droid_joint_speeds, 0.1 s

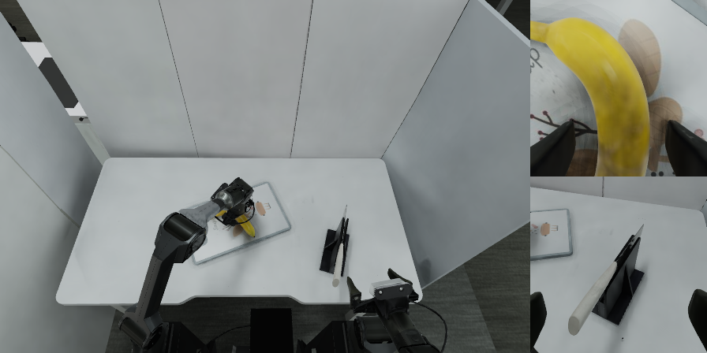R joints 3 0 -30 5 64 -10, 101 -281 265, 87 13 -48, 18 -98 6, 100. L joints -32 130 -97 12 58 -95, 401 86 31, 13 12 -98, 82 -57 3, 65. Camera -135 -1 1050, 57 -2 -82, 0 -100 2

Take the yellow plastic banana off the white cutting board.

[0.00, 0.00, 0.00, 0.00, 0.00, 0.00, 0.00, -0.03, 0.02, -0.03, 0.06, 0.05, -0.06, 0.74]
